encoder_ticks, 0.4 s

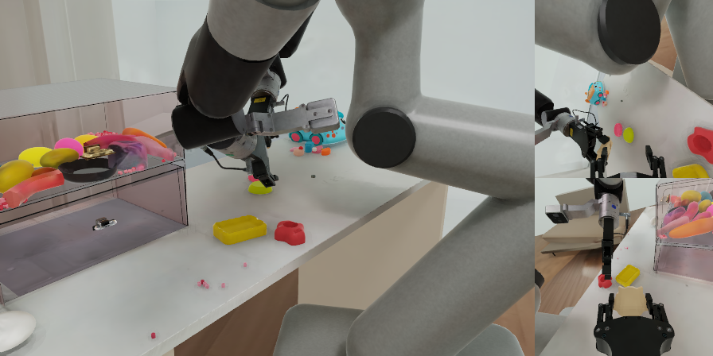R joints 66 50 -125 -100 57 -19 20, 236 -8 128, -5 91 -42, 98 -4 -20, 57. L joints -31 64 84 -101 51 -38 8, 187 77 122, -12 -88 -45, -29 47 -84, 68. Camera -4 907 380, 21 -92 -33, -97 -22 0
2799,2620,631,910,2701,1829,2271,57,1695,2773,3000,900,2630,1611,2135,68

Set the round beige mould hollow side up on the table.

2679,2593,677,1035,2764,1615,2380,40,1737,2715,2995,1007,2626,1564,2322,69
